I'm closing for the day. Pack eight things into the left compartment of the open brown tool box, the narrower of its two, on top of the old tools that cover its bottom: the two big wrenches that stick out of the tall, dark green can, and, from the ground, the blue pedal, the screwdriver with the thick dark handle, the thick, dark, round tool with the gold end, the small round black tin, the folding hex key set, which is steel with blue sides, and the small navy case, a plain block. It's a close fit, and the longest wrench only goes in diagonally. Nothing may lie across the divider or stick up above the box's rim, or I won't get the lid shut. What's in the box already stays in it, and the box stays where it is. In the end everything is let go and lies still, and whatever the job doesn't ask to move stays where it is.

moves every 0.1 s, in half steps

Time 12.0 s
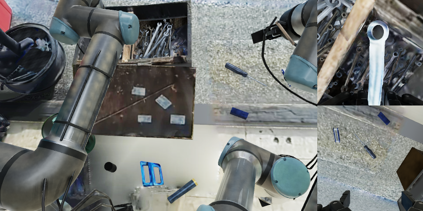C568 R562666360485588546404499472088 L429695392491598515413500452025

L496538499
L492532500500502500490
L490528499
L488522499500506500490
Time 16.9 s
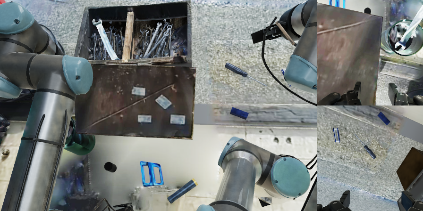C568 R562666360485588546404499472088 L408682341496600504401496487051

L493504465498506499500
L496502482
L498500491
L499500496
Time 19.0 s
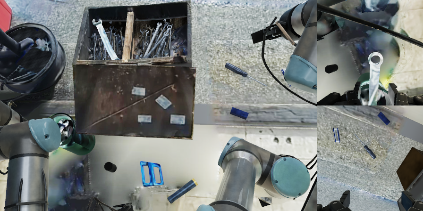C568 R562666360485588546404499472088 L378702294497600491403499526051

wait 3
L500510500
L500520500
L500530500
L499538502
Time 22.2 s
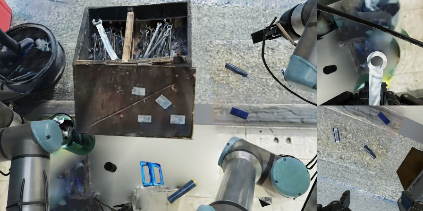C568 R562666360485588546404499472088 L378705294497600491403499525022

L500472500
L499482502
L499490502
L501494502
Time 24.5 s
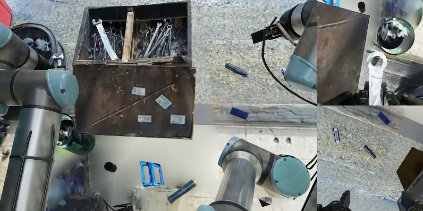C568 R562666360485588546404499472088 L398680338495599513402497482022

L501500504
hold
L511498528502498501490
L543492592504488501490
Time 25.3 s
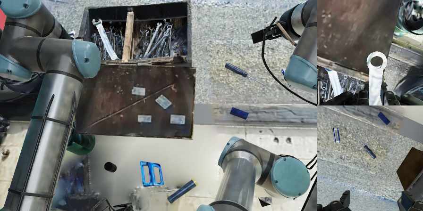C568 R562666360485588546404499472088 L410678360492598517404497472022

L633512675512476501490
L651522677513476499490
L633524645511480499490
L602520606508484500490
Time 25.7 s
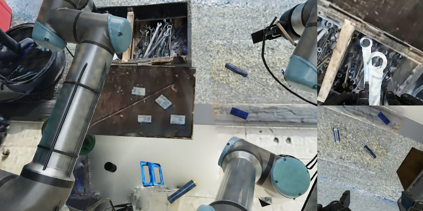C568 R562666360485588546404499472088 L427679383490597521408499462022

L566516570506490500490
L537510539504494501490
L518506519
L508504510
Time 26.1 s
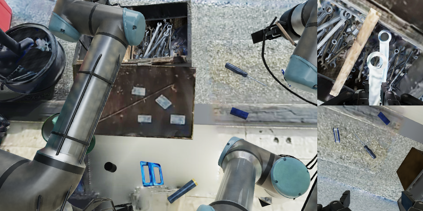C568 R562666360485588546404499472088 L435681391489597523409500458022

L503502505
L501502502
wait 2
L499512502
L499522502
L499534502
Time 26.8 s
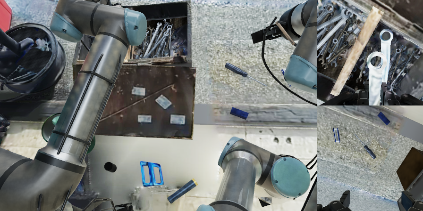C568 R562666360485588546404499472088 L436682392489597524409500458022

L498542501
L498544499
L498546499
L498546499
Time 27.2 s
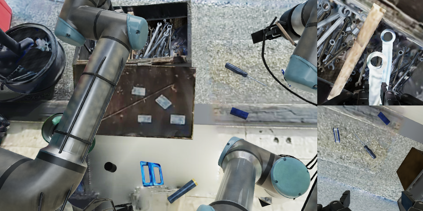C568 R562666360485588546404499472088 L436687392489597524409500458022

L498546499
L498546499
L499546498
L499546498
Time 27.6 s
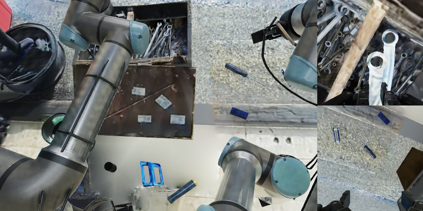C568 R562666360485588546404499472088 L436692392489597524409500458022

L499546498
L500542500
L500536500
L502532501
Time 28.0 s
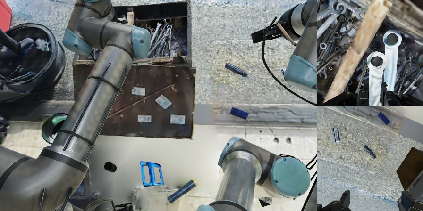C568 R562666360485588546404499472088 L436697392489597524409500458022

L504528501
L504520501
L502514501
L502510501498502499514
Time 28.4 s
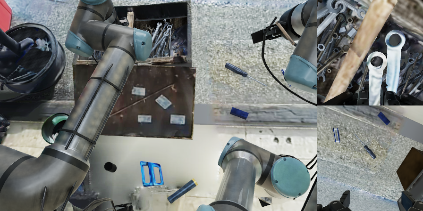C568 R562666360485588546404499472088 L436699392489597524409500458022

L500508500498502499511
L500506500500502500511
L501504498500502500511
L498502499500500500511
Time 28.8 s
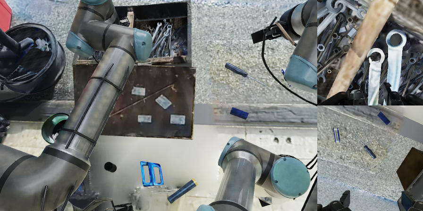C568 R562666360485588546404499472088 L436700392489597524409500458033

L499502498
L499490498
L499480498
L499470498
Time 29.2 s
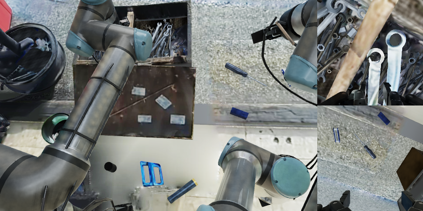C568 R562666360485588546404499472088 L436699392489597523409499458033

L499460498
L499454498
L499452498
L499452498
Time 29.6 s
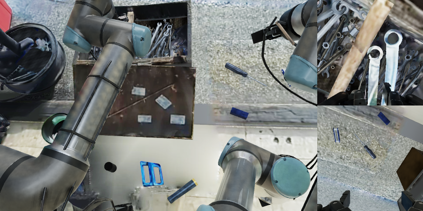C568 R562666360485588546404499472088 L436695392489597523409499458033

L499450498
L499450498500500500508
L499450498500500500508
L499450498500500500528
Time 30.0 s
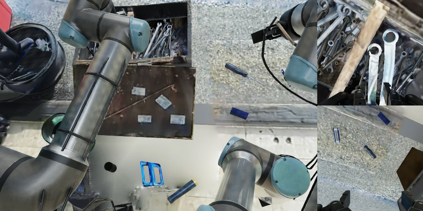C568 R562666360485588546404499472088 L436689392489597523409499458034

L499450498501500498528
L499462498501500498525
L499474498501500498520
L499484498500500500514
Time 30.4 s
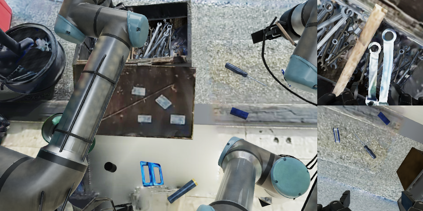C568 R562666360485588546404499472088 L437684392489597524409500458061

L499490498
L499494498
L499496498
L499498498
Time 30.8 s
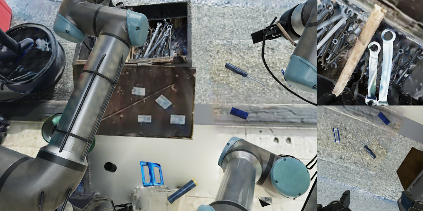C568 R562666360485588546404499472088 L436684392489597523409500458061

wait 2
L480492488501502498500
L432476459501506498500
L364454414501512498500
L298436359502516499500
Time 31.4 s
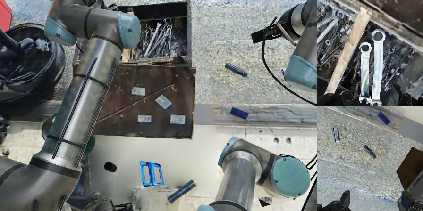C568 R562666360485588546404499472088 L429681388490597524408500460061

L325444374502514499500
L295440329506518500500
L351458367504514499500
L328458321508518500500
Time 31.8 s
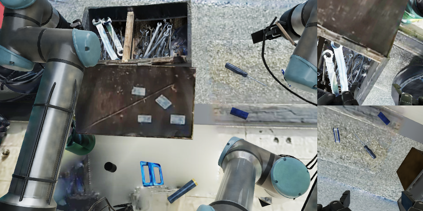C568 R562666360485588546404499472088 L408674372491596526406501466061

L321462286510520503500
L357474323508518502500
L364480306509518505500
L385490318509516505500
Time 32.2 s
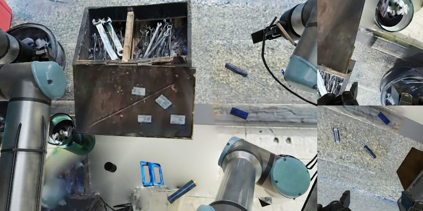C568 R562666360485588546404499472088 L387669347493595530403501474061

L409494345507514504500
L439498388505510503500
L465500430503506503500
L483502464
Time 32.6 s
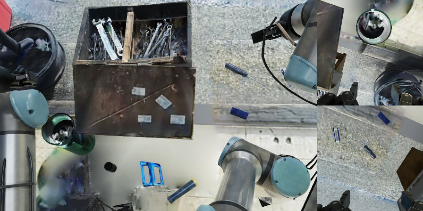C568 R562666360485588546404499472088 L378668332493594533402500479061

L492502483
L496502493
L499502498
hold
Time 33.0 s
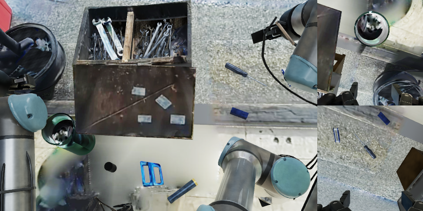C568 R562666360485588546404499472088 L378668330493594533402500479061

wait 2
R500512500498498499500
R502546501495488495500
R502596499492476490500
R502656492486460484500
R499712481483446479500
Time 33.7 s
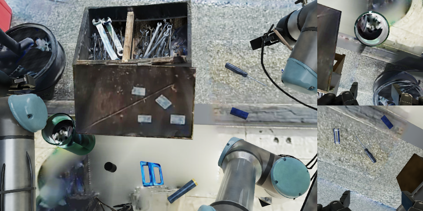C568 R562676360485590542407501464088 L378668330493594534402500479061

R491760462478434475500
R491714464482446481500
R484734444480438482500
R475746423478432482500
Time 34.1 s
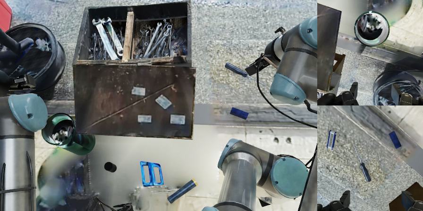C568 R561704356484594530419505442088 L378669330493594533402500479061

R478696434483446487500
R471710414481440487500
R467708400480438488500
R464708387480436488500
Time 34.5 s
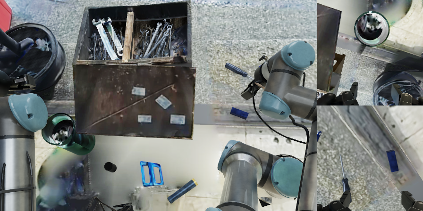C568 R558730346484597518437504423088 L378669330493594533402500479061

R466688389482440491500
R471646407486452492500
R480596435491468495500
R488556460495480497500
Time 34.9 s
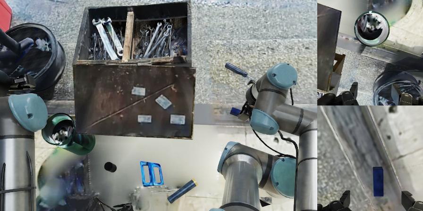C568 R555748335484598509454501411088 L378669330493594533402500479061

R494528478496490499500
R497514489
R499508496
R499504498
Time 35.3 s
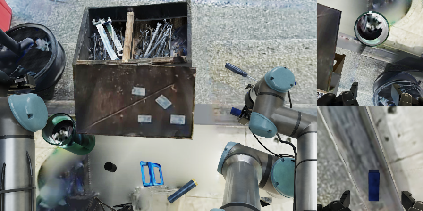C568 R554751333484598507457500410088 L378669330493594533402500479061

hold
hold
hold
R500512500500500500463
R498522501500500500463
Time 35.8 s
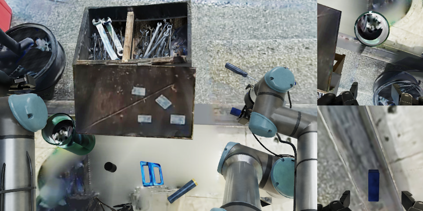C568 R554751333484598507457500410088 L378669330493594533402500479061

R497532503500502500463
R495538505
R495542505500502500475
R495542505500502500490
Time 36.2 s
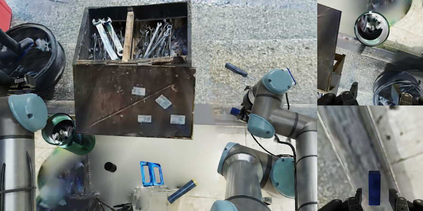C568 R554756333484598507457500410050 L378669330493594533402500479061

R495534505
R495532503
R495530503
R498524501
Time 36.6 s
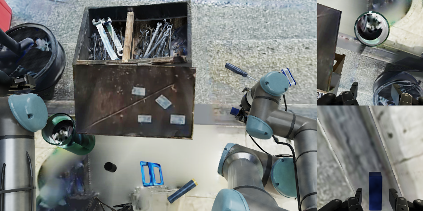C568 R553760334484598507456500410051 L378669330493594533402500479061

R498524501
R498522501
R498518501500500500460
R498514501500500500460
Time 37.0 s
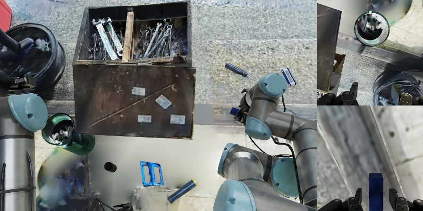C568 R553762334484598507456500410051 L378669330493594533402500479061

R498510501500500500460
R498506499
R500504500500500500463
R500502500500500500476
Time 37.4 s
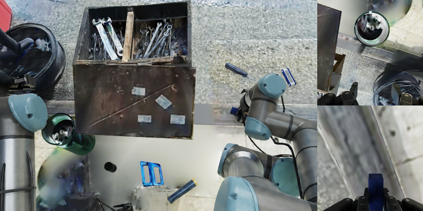C568 R552763334484598508456500410025 L378669330493594533402500479061

R501502498500500500476
R499502498500500500476
R499494498
R499486498
R499478498
R500472500
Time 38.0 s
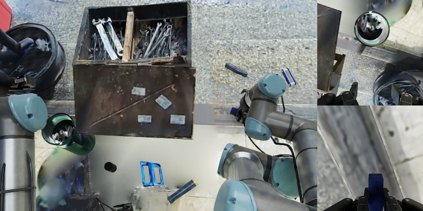C568 R552762334484598507456500410025 L378669330493594533402500479061

R501468502
R501466502
R501472502
R501480502
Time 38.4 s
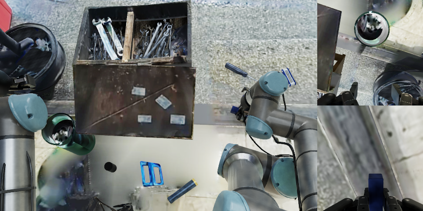C568 R552758334484598507456500410025 L378669330493594533402500479061

R502488501
R502492501
R502496501
hold
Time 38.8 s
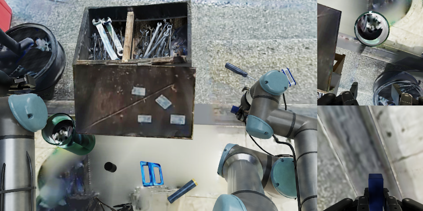C568 R552757334484598507456500410025 L378669330493594533402500479061

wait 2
R500490508
R496464524500504500490
R486428546498508499490
R471384569498512501490
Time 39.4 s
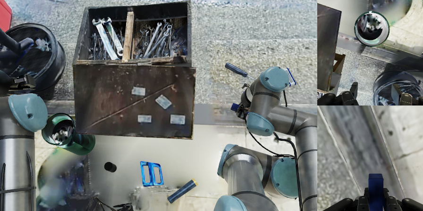C568 R552753337484598508455500411025 L378669330493594533402500479061

R454340587496516501490
R435302596496518501490
R415274593495520503490
R427320570496516501490
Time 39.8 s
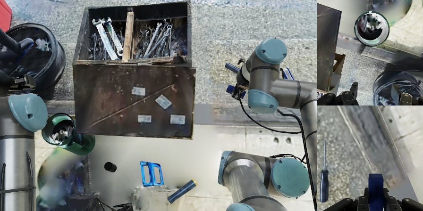C568 R545732348484599507449498414025 L378669330493594533402500479061

R417312556498516501490
R412312543498516501490
R407310531498516501490
R412324520497514503490
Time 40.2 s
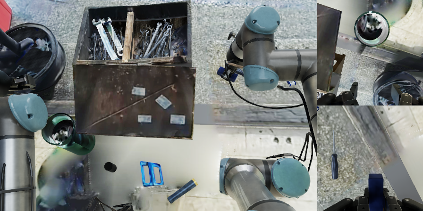C568 R535709354484598507443497418025 L378669330493594533402500479061

R429360510498512501490
R451406504498508501490
R471446500
R484472500
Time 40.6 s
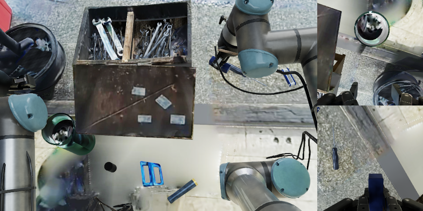C568 R529696355484598507440496420025 L378669330493594533402500479061

R492488500
R496494499
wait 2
R497496503
R490488516500502500490
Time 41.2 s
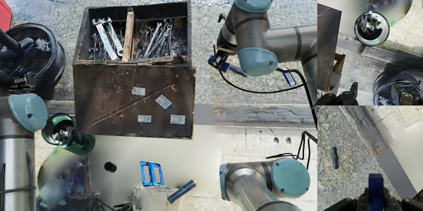C568 R528695355484598507440495421025 L378669330493594533402500479061

R479474534500508500490
R466456557500512500490
R449440582500518500490
R430426606498524499490
